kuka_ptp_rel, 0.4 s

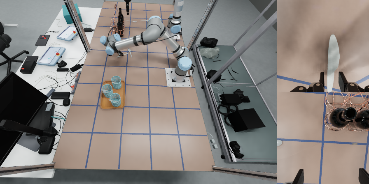R joints 91 -84 85 -95 -93 -4, 556 -245 325, 3 -4 -100, 7 -100 4, 88. L joints -97 -140 -64 -93 71 -32, 616 69 18, -50 -28 -82, 48 -88 0, 27. Camera 449 1137 1026, -3 -49 -87, -100 -1 4

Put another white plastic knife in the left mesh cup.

L: PTP_REL {A1 -0.01, A2 -0.27, A3 -0.04, A4 0.34, A5 -0.01, A6 -0.02}
L: GRIP(26.8)
